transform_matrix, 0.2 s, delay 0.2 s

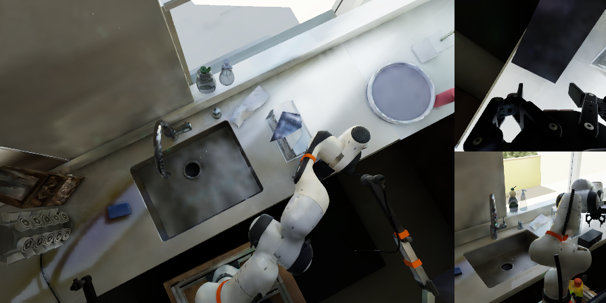R 313 -700 81, -11 -3 -99, 82 57 -11, 77. Camera 384 -181 1332, 13 -6 -99, -44 -90 0
matrix: -0.565 0.817 -0.114 0.313 0.824 0.566 -0.027 -0.700 0.042 -0.110 -0.993 0.081; gripper: 0.077

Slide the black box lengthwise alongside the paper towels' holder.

matrix: -0.566 0.816 -0.115 0.309 0.823 0.567 -0.028 -0.696 0.042 -0.110 -0.993 0.042
